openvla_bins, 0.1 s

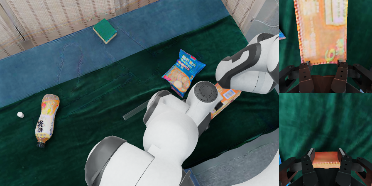R 373 -43 1281, -4 34 94, 64 73 -24, 50. L 196 103 1235, 2 33 94, 64 72 -27, 48. Camera 1252, 0 -33 -94

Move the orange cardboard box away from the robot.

128 129 132 128 128 128 150 128 129 131 128 128 128 144
